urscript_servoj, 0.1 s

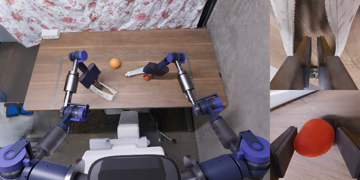R joints 150 -83 -97 -38 34 84 18, 674 -107 36, 13 42 -90, -2 -91 -42, 42. L joints 29 94 -105 -43 -12 111 -75, 597 251 41, -22 -36 -91, 85 -53 0, 6. Camera -32 -17 1239, 44 1 -90, -3 -100 -2
servoj([2.6129, -1.4412, -1.6962, -0.6694, 0.5919, 1.4581, 0.3094]) # right
rq_move(135) # right
servoj([0.4993, 1.6474, -1.8278, -0.7472, -0.2036, 1.9299, -1.3030]) # left
rq_move(238) # left

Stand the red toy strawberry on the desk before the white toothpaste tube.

servoj([2.6035, -1.4563, -1.6519, -0.6676, 0.5470, 1.4566, 0.2918]) # right
rq_move(157) # right
rq_move(244) # left
